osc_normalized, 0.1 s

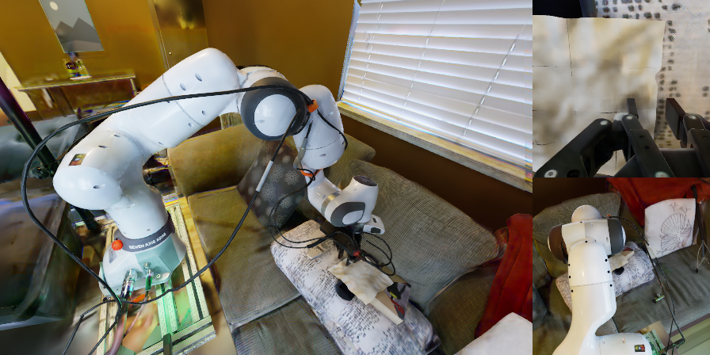R 574 -200 -210, -6 -10 -99, -8 99 -10, 32. Camera 98 -479 517, 38 71 -59, 88 -47 -1

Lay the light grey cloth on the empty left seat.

[0.000, -0.002, -0.009, 0.000, 0.000, 0.000, 0.33]
